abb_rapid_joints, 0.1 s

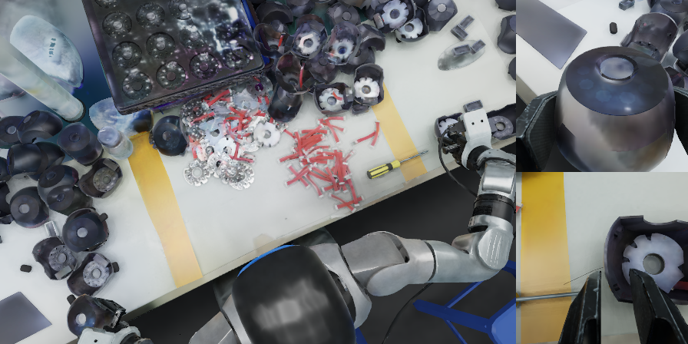R joints 35 -59 -36 24 45 28 46, 112 -470 54, 61 -7 -79, -21 -98 -7, 18. L joints 52 24 33 -43 -58 16 22, 132 368 91, 71 56 -42, 64 -77 7, 71. Camera 102 8 958, 15 -8 -99, -47 -88 0
T_ROB_R: MoveAbsJ [35.5,-58.6,-36.2,23.8,44.7,28.3,46.2], vmax, fine, tool0;
T_ROB_R: g_MoveTo 18.3;
T_ROB_L: MoveAbsJ [52.1,23.9,32.7,-43.0,-57.9,15.7,22.4], vmax, fine, tool0;
T_ROB_L: g_MoveTo 70.8;

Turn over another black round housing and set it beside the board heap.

T_ROB_R: MoveAbsJ [45.6,-55.8,-45.4,9.6,49.4,29.3,44.7], vmax, fine, tool0;
T_ROB_R: g_MoveTo 18.7;
T_ROB_L: MoveAbsJ [56.2,25.7,37.1,-44.8,-72.0,14.3,7.6], vmax, fine, tool0;
T_ROB_L: g_MoveTo 59.6;
